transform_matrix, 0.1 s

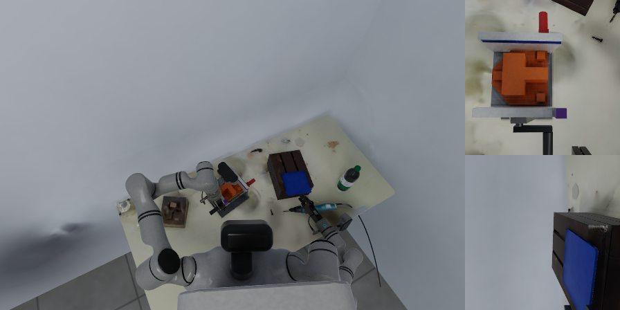R 345 -320 138, 90 40 -15, -14 -6 -99, 21. L 291 67 221, 7 -12 -99, -81 -58 1, 4. Camera -146 48 1287, 54 -4 -84, -4 -100 2
right matrix: 0.402 -0.143 0.904 0.345 -0.916 -0.056 0.398 -0.320 -0.006 -0.988 -0.154 0.138; gripper: 0.021
left matrix: 0.576 -0.814 0.074 0.291 -0.806 -0.580 -0.118 0.067 0.139 0.009 -0.990 0.221; gripper: 0.004

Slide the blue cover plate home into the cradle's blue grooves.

right matrix: 0.401 -0.140 0.905 0.346 -0.916 -0.052 0.398 -0.319 -0.009 -0.989 -0.149 0.138; gripper: 0.020
left matrix: 0.578 -0.813 0.072 0.291 -0.804 -0.582 -0.119 0.067 0.138 0.011 -0.990 0.221; gripper: 0.003
